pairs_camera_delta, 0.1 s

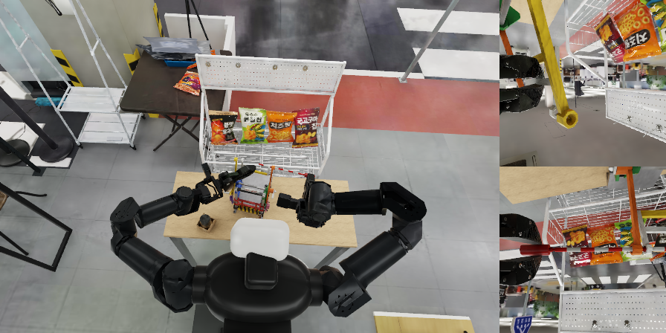R 255 45 1203, 14 -55 82, 13 -81 -57, 18. L 17 6 1265, 86 -43 28, 3 -52 -86, 10. Camera 1408, 3 -52 -85

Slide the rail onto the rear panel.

R: position x=-5 y=-3 z=+0 rotation rx=+0.1 ry=+0.3 rz=-0.2 grip=-18 | L: position x=+0 y=+0 z=+0 grip=-10
